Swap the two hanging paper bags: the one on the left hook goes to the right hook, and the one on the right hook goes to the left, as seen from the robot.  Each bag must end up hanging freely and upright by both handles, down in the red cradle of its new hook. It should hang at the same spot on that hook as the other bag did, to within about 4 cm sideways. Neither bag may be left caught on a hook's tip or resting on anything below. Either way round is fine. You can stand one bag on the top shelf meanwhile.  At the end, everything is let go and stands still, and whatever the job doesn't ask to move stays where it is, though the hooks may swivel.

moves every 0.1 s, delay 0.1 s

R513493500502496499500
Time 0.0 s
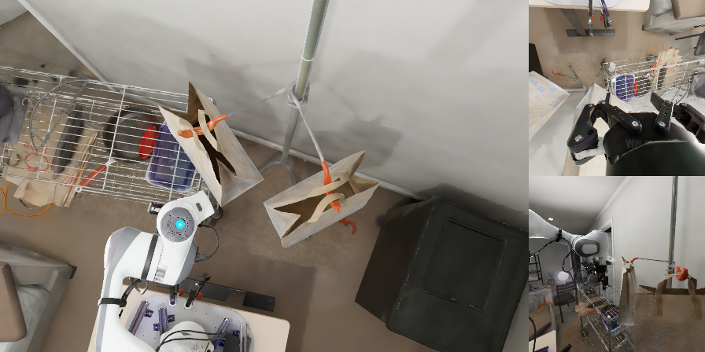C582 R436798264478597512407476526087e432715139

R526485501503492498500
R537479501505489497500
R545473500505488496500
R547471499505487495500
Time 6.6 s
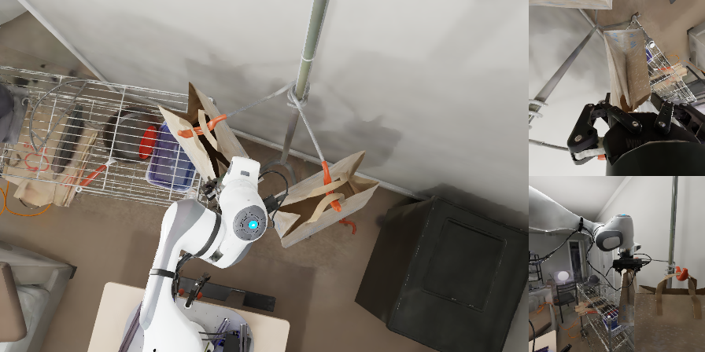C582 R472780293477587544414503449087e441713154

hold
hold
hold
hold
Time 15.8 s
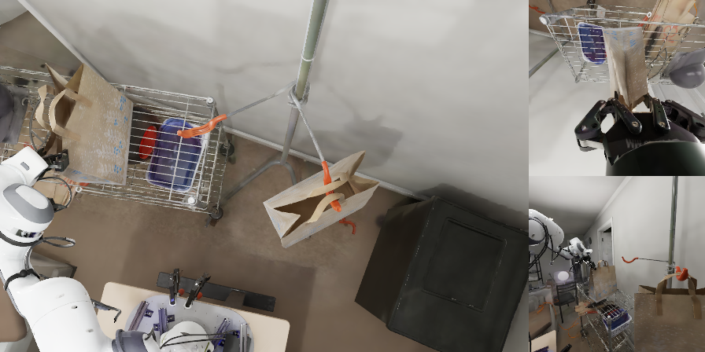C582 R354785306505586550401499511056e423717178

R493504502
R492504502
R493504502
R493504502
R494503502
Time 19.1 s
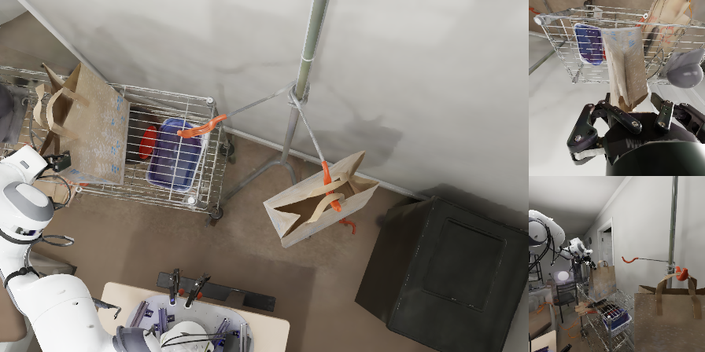C582 R352785306502587550401497510087e423717178

R505452469
R517459468500501498500
R529469470500503498500
R531482478500503497500
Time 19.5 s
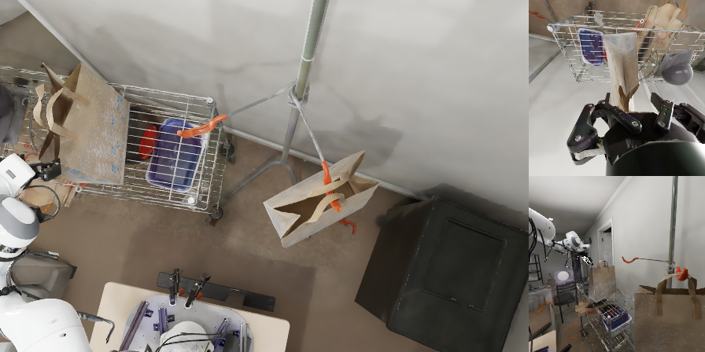C582 R353771298502587549401496511087e421715168

R539494481499504497500
R543500482498504498500
R549503481498505499500
R540502485499504498500
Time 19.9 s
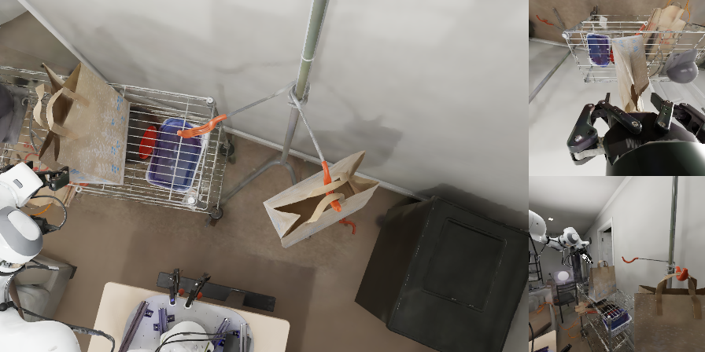C582 R363768293505588548401497516087e421714158

R540501483499504498500
R540501481499504498500
R545501479499504499500
R537501483499503499500
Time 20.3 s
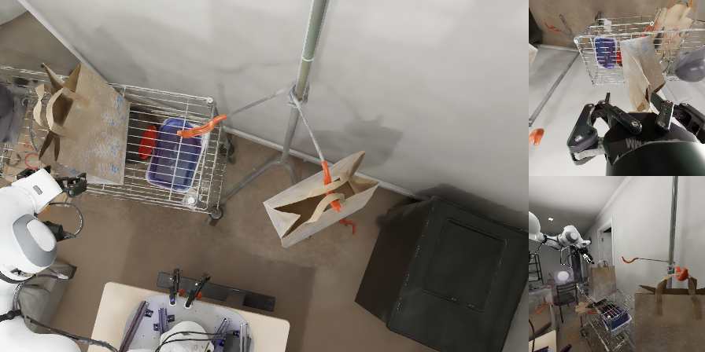C582 R375767289507588546402497521087e421714150

R538501482499504498500
R539502481498504498500
R543502479498504499500
R535502483498503499500
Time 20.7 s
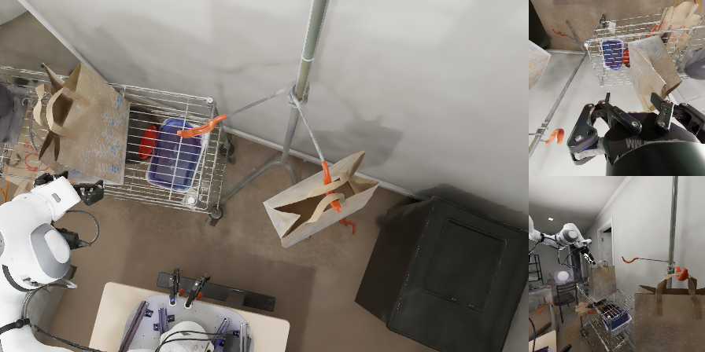C582 R386766285510589545404498526087e421715143

R536502483499503499500
R538502482498504499500
R542502480498504499500
R534502484498503499500
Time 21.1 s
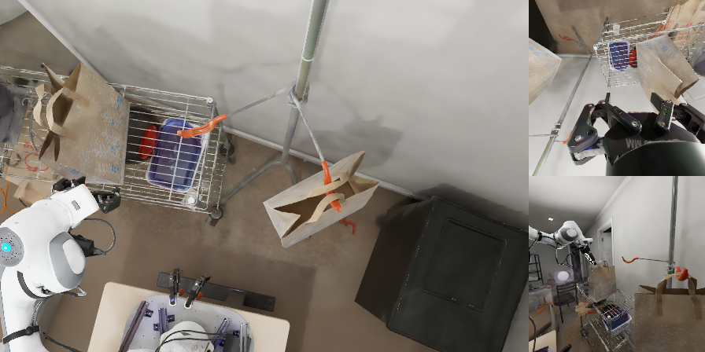C582 R397766280512589543405498531087e421716136

R535502484499503499500
R537502483498504499500
R543503482498504499500
R534502486498503499500
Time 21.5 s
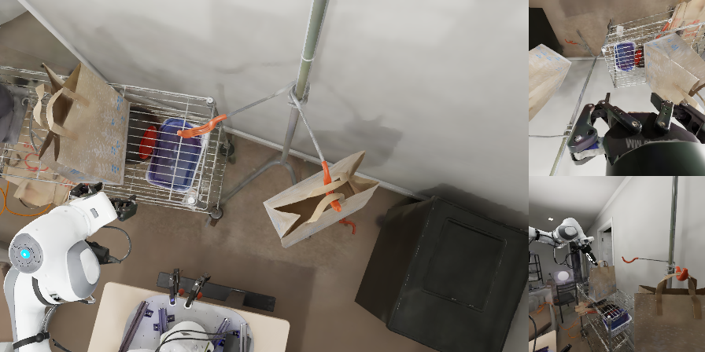C582 R408766276514590541407498536087e422717131

R536502486498503499500
R538503485498504499500
R544503484498504499500
R534503487498503499500
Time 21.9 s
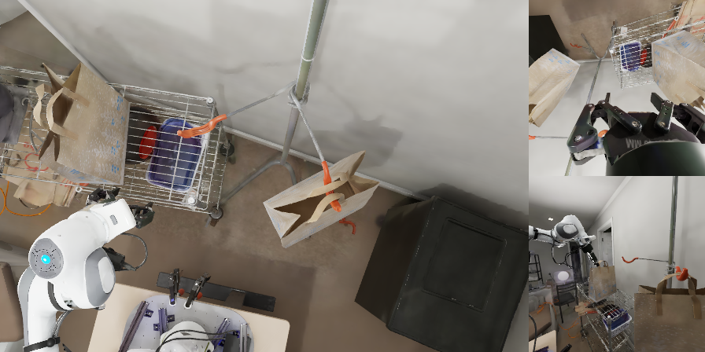C582 R419765272516591539409498541087e422719127

R535503487498503499500
R537503486498504499500
R544503485498505499500
R549503484498505499500
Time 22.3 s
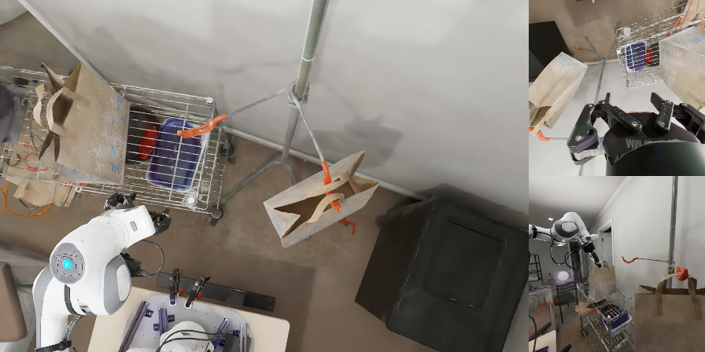C582 R430765268517591537411498545087e422720124

R551504484497505498500
R550504484497505498500
R550504485497505497500
R551504485497505497500
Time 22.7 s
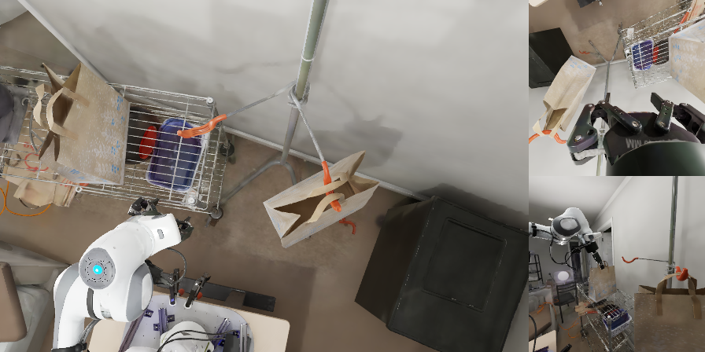C582 R444766264517592535414497551087e421721122

R551504486497505497500
R551505486497505497500
R551505486496505497500
R550505486496505497500
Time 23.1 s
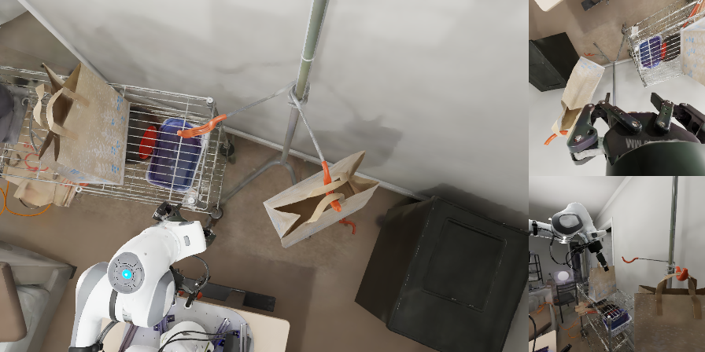C582 R458766260519593533417497556087e421721122

R551505487496505497500
R552505488496505497500
R551506489496505497500
R551507490495505497500
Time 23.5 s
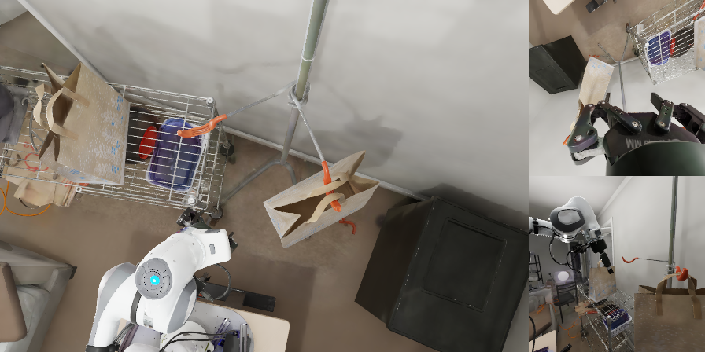C582 R472767256521593530421498561087e420721123

R552507492495505497500
R552506493495505497500
R554504495496505498500
R555503496496505498500
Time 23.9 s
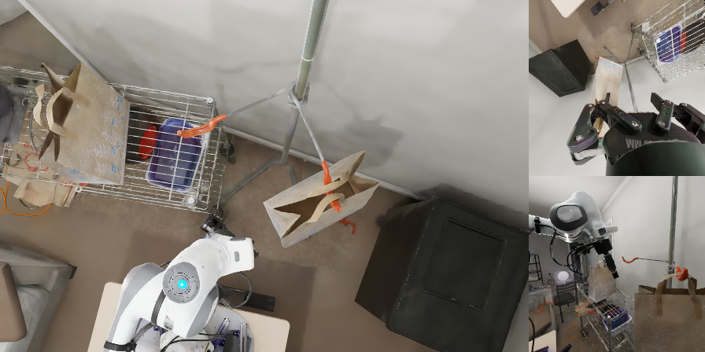C582 R485768251523594527425499566087e421720124

R553502497496504497500
R542502501496503497500
R536501502496502497500
R533501503497502497500
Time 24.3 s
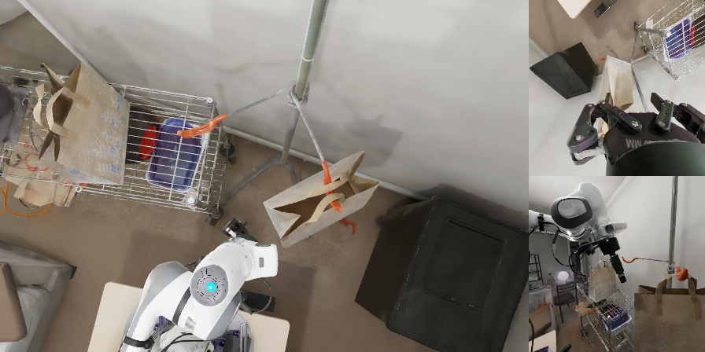C582 R497769248523594524429500570087e422719128

R532501503497502497500
R530501503497501497500
R527501503497501497500
R525501504497500496500
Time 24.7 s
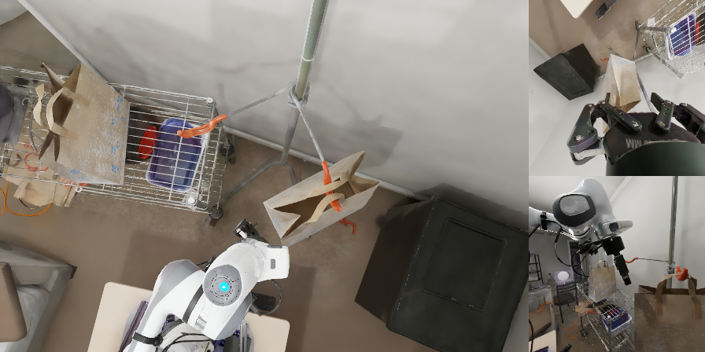C582 R502769246523595523431500572087e423718130

R523501504497500496500
R523502504497500496500
R522502505497500497500
R522502505497500497500
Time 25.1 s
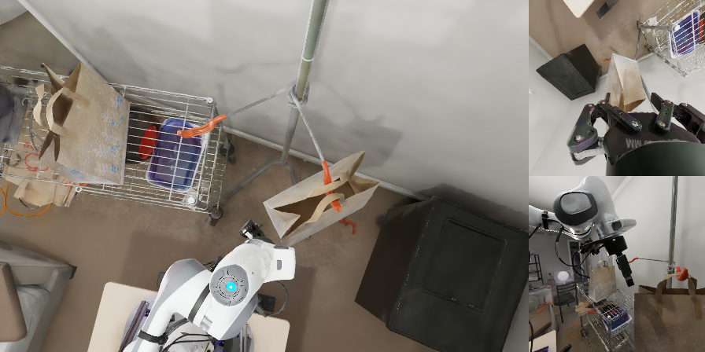C582 R506769245524595521432501573087e424717131

R519501506498500497500
R517501506498500497500
R514501506498499496500
R513501506498499496500
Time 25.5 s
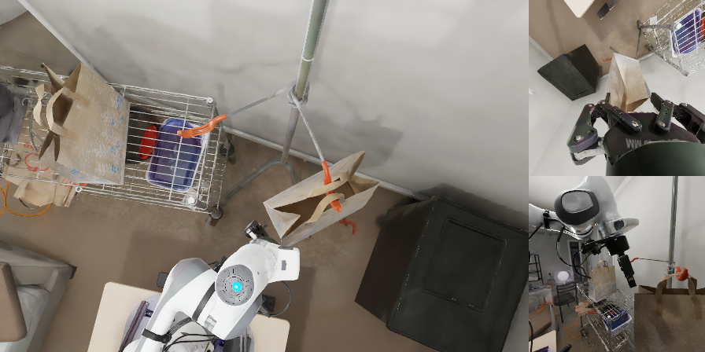C582 R508770245524595521432501574087e425717132

R513501507498499496500
R513501507498499496500
R511501506498499497500
R507501505
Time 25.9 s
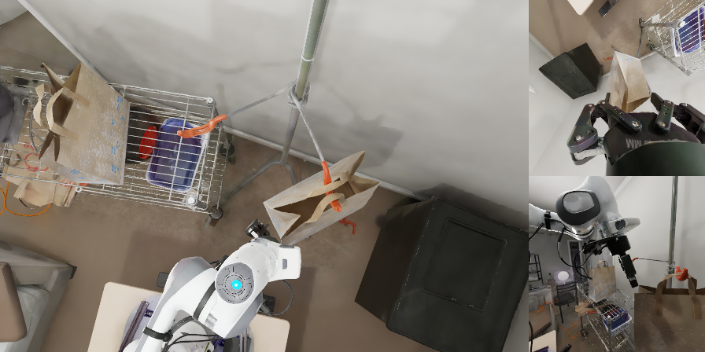C582 R509770246526594520432503573087e425716133

R504500503
hold
hold
R499499499
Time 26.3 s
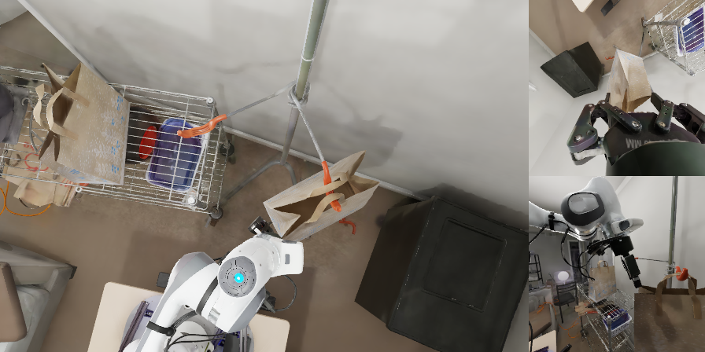C582 R511770247527594519432504573087e426716135

R498500498
R498500498
R498500498
R498500498
R498500498
R498500498
R498500498
R502510502502500498460
R507519505504500496460
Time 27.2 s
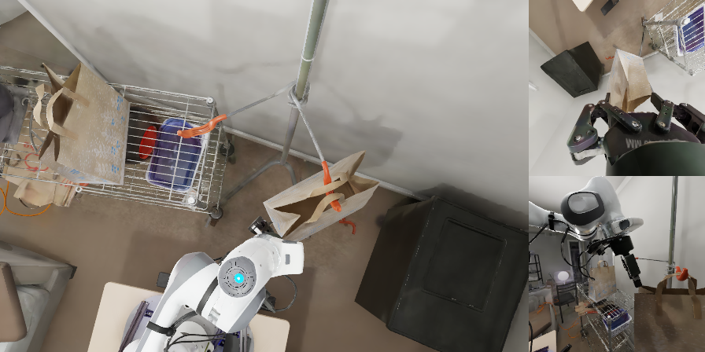C582 R511770247527594520432504573086e426716135

R506519505504500496460
R507522505505500495470
R507521505505500495479
R506520505505501495488
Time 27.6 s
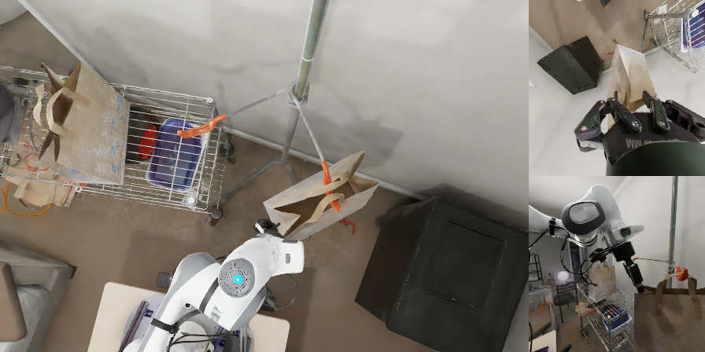C582 R514775249531592523431505572053e426716135

R503515503504501497500
R502513502504502497500
R502511503504502498500
R503511502504502498500
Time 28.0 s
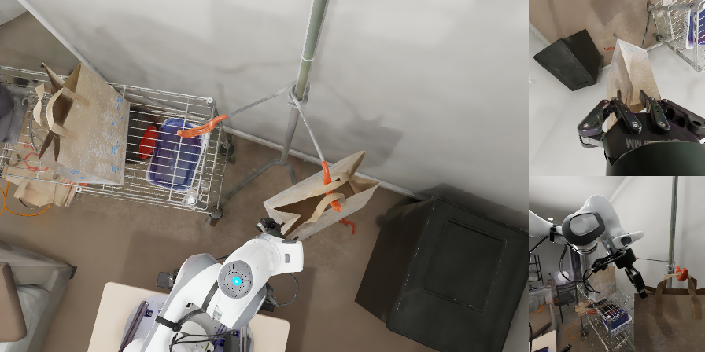C582 R516779251534590526430506571045e425716135

R502511502504502498500
R503510502504503498500
R503510503504503498500
R502509503504503498500
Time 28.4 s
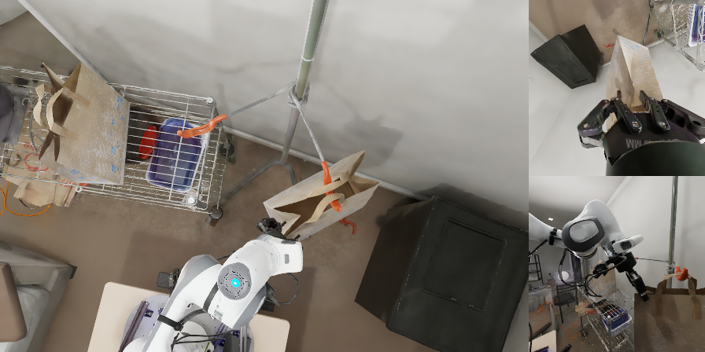C582 R517782251536589529430506571045e425716135

R501507502503502499500
R500505501503502500500
R500503501502503500500
R500502500502503500500
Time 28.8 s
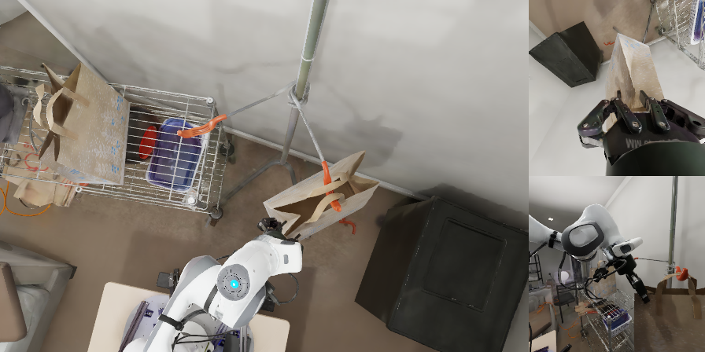C582 R517783252537588530430506571045e425716135

R500502500502503500500
R500502500502503500500
R499502500
hold
